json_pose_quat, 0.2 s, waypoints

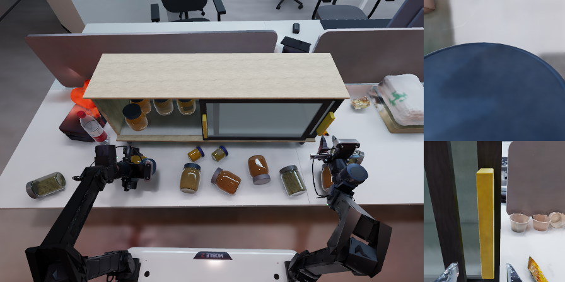R 437 -447 212, 100 1 1, 1 -100 0, 37. L 356 294 125, 51 -27 -82, -83 8 -55, 86. Camera 6 -15 891, 52 2 -85, 2 -100 -1
{"right": {"position": [0.437, -0.447, 0.212], "rotation": [0.002, -0.705, -0.004, -0.709], "gripper": 0.037}, "left": {"position": [0.356, 0.294, 0.125], "rotation": [0.114, -0.616, 0.727, -0.280], "gripper": 0.086}}

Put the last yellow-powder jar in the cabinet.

{"right": {"position": [0.438, -0.447, 0.212], "rotation": [0.003, -0.706, -0.001, -0.708], "gripper": 0.036}, "left": {"position": [0.397, 0.255, 0.165], "rotation": [0.087, -0.679, 0.609, -0.401], "gripper": 0.064}}
